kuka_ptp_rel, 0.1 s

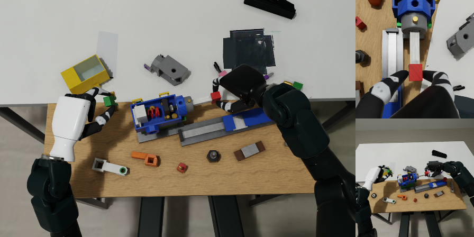R joints -52 -27 26 9 -37 11 49, 512 -54 119, -6 50 -86, 97 25 8, 16, tips 7 76 187, 23 116 185, 7 87 132, -14 98 127, -34 112 121. L joints -22 13 16 -27 43 5 -38, 469 197 203, 52 -79 -32, 82 36 46, 22, tips 11 103 181, 1 135 195, 15 94 146, 37 102 140, 57 114 131. Camera 180 39 1017, 29 0 -96, 1 -100 0

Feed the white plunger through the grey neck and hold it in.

R: PTP_REL {A1 0.03, A2 0.21, A3 0.01, A4 -0.09, A5 -0.09, A6 0.10, A7 -0.03}
R: GRIP(0.0)
L: GRIP(0.0)
